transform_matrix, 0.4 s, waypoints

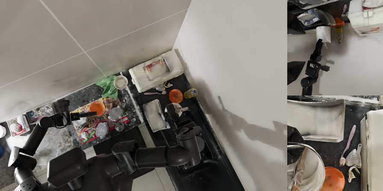R 116 -556 164, 37 0 -93, 2 -100 0, 7. L 314 -76 235, -23 -97 -3, -9 -1 100, 54. Camera 134 -370 1490, 13 -5 -99, -39 -92 0
right matrix: 0.929 0.016 0.369 0.116 0.016 -1.000 0.003 -0.556 0.369 0.003 -0.930 0.164; gripper: 0.007
left matrix: 0.969 -0.087 -0.231 0.314 -0.233 -0.006 -0.973 -0.076 0.083 0.996 -0.026 0.235; gripper: 0.054

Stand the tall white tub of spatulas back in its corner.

right matrix: 0.904 -0.221 0.365 0.242 -0.205 -0.975 -0.084 -0.645 0.375 0.001 -0.927 0.175; gripper: 0.000
left matrix: 0.969 -0.087 -0.231 0.314 -0.232 -0.007 -0.973 -0.076 0.083 0.996 -0.027 0.235; gripper: 0.055
